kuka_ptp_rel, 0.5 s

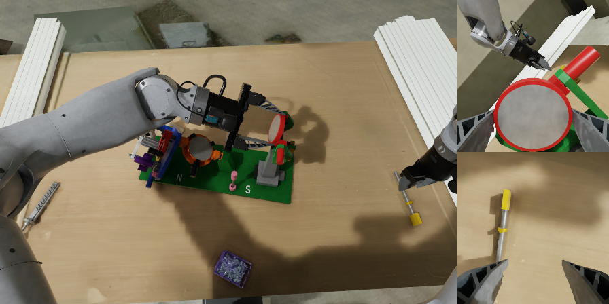R joints 44 -69 -122 -90 -56 -27 -46, 313 -451 107, -16 8 -98, -17 98 10, 50. L joints -5 -56 21 -84 -48 -41 -34, 411 -102 255, -18 -95 -26, -65 31 -69, 65. Camera 101 15 757, 46 -2 -89, -5 -100 0

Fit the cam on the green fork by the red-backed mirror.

R: PTP_REL {A1 -4.20, A2 -0.23, A3 -2.85, A4 0.81, A5 3.73, A6 -4.95, A7 4.35}
R: GRIP(50.3)
L: GRIP(24.6)
